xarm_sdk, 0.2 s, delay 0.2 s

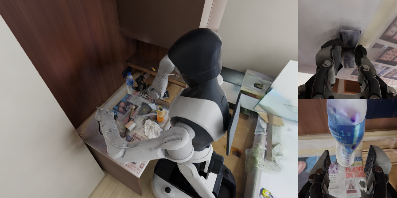R 591 -249 120, 98 -9 -20, -9 -100 1, 64. L 499 211 16, 0 0 -100, -95 -30 0, 22. Camera -55 583 1099, 34 -57 -74, -86 -52 0
right.set_servo_cartesian([590.7, -248.7, 120.0, 178.5, -78.3, -3.6])
right.set_gripper_position(449)
left.set_servo_cartesian([499.2, 211.3, 15.7, -179.8, -0.1, -72.7])
left.set_gripper_position(157)

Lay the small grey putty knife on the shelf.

right.set_servo_cartesian([590.6, -248.5, 120.2, 178.5, -78.3, -3.6])
right.set_gripper_position(442)
left.set_servo_cartesian([500.9, 210.3, 29.8, -179.6, -0.2, -70.2])
left.set_gripper_position(38)
